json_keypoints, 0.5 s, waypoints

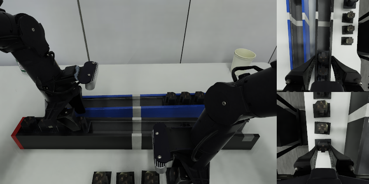R 202 -95 37, -1 22 -98, 100 1 -1, 32. L 320 142 91, -2 -27 -96, -100 2 2, 48. Camera 8 -5 435, 76 -1 -65, -1 -100 0
{"right": {"points": [203.8, -120.7, 153.9, 176.5, -94.9, 37.1, 228.2, -94.2, 36.6]}, "left": {"points": [322.5, 174.0, 206.4, 285.7, 142.5, 91.4, 353.9, 141.3, 90.2]}}

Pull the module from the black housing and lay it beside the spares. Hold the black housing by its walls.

{"right": {"points": [203.9, -120.1, 153.5, 182.9, -92.5, 36.9, 223.4, -92.2, 36.7]}, "left": {"points": [322.0, 173.7, 208.2, 285.8, 141.3, 93.3, 354.0, 140.6, 92.3]}}
